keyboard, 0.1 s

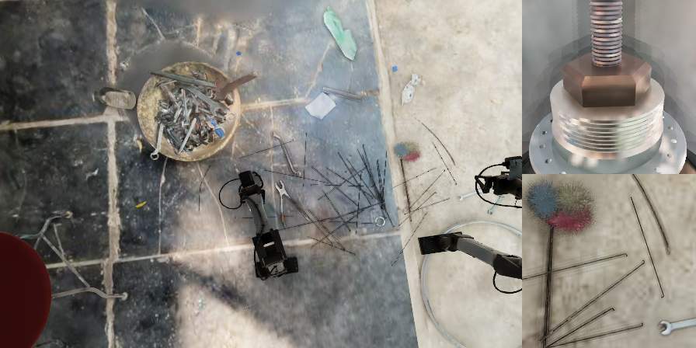R 877 1027 140, -5 87 49, 99 -2 15, 98. L -34 1319 75, 1 100 -1, 100 -1 -6, 65. Camera 1343, 0 99 14, 100 0 0

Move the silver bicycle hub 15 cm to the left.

L> x4
